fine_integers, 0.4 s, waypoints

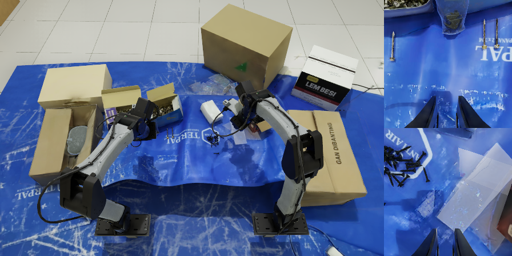R 377 -162 130, 19 16 -97, 69 -72 2, 15. L 321 226 160, 42 5 -91, 10 -100 -1, 17. Camera -185 32 988, 54 0 -84, 0 -100 -1
37748,-16164,13024,-28238,-11310,-3646,1520,32095,22598,16033,-30326,-1415,-6741,1746

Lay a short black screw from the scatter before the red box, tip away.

39803,-10947,6735,-26104,-14301,-2923,1498,30933,23350,17224,-30388,-1213,-6969,1844
